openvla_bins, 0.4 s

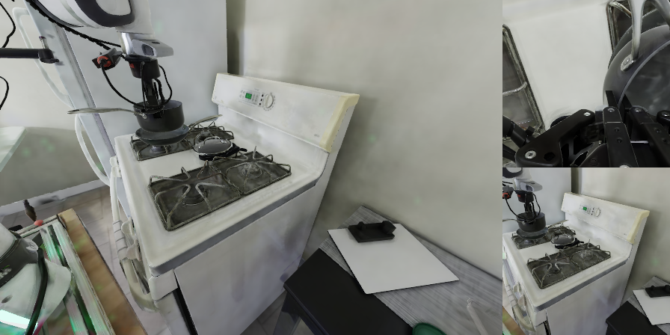R -321 -182 585, -9 79 60, -40 -58 71, 7. Camera 353, 5 -85 -53

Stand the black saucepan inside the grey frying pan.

121 123 135 128 130 130 0
